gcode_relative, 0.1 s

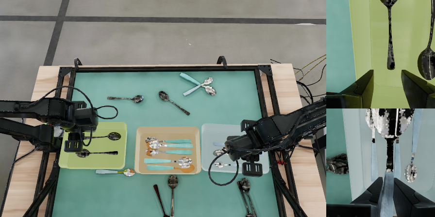R -63 -292 131, 1 0 -100, 100 -10 1, 10. L 36 319 101, 12 -2 -99, -99 0 -12, 30. Camera -290 -16 1016, 42 2 -91, 0 -100 -2

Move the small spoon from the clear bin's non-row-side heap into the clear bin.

T1 G91 G1 X-1.1 Y1.8 Z-6.2 A0.0 B0.0 C0.0 S0.0
T2 G91 G1 X0.0 Y0.0 Z0.0 A0.0 B0.0 C0.0 S30.3
